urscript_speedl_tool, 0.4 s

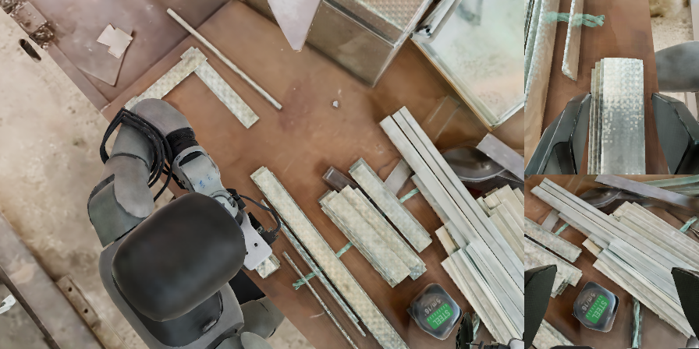R 336 869 -81, 24 60 76, 94 4 -33, 82. L -9 1060 28, 42 74 -52, -78 0 -63, 44. Camera 1090, 0 99 17, 100 0 0

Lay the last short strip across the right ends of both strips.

speedl(in_tool([0.000, 0.000, 0.000, 0.00, 0.00, 0.00]), a=5) # right
rq_move(0) # right
speedl(in_tool([-0.001, 0.000, 0.000, 0.00, 0.00, 0.00]), a=5) # left
rq_move(119) # left
